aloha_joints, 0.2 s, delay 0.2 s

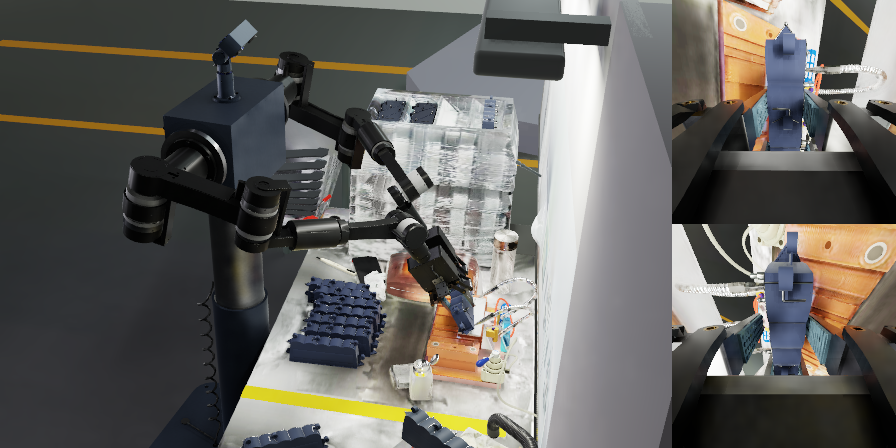R joints -14 95 -40 77 46 119, 665 46 166, 42 37 -83, -83 -21 -51, 49. L joints 10 105 -36 130 -80 18, 645 112 166, 45 26 -85, 84 21 51, 34. Torso joints 332. Base. Head 8 45. Camera 990 -1755 1425, -30 82 -49, 94 35 0
[0.178, 1.827, -0.635, 2.262, -1.396, 0.308, 0.40, -0.251, 1.654, -0.702, 1.335, 0.800, 2.083, 0.58, 0.332, 0.000, 0.000, 0.000, 0.139, 0.783]

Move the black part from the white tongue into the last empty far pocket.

[0.178, 1.827, -0.635, 2.262, -1.396, 0.308, 0.34, -0.249, 1.639, -0.724, 1.335, 0.801, 2.085, 0.59, 0.332, 0.000, 0.000, 0.001, 0.137, 0.782]
